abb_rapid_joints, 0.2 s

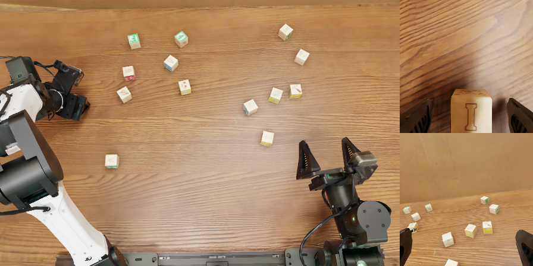R joints 2 2 0 -2 -8 13, 246 -223 202, 99 16 -5, 14 -97 -21, 98. L joints 25 126 83 -31 19 46, 444 392 19, 39 -19 -90, -42 -91 1, 66. Camera 38 53 907, 32 -1 -95, -2 -100 0
T_ROB_R: MoveAbsJ [1.9,1.7,0.5,-2.3,-7.8,12.7], vmax, fine, tool0;
T_ROB_R: g_MoveTo 98.0;
T_ROB_L: MoveAbsJ [24.7,125.6,83.1,-30.5,19.0,46.0], vmax, fine, tool0;
T_ROB_L: g_MoveTo 66.0;

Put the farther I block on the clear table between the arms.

T_ROB_L: g_MoveTo 26.2;
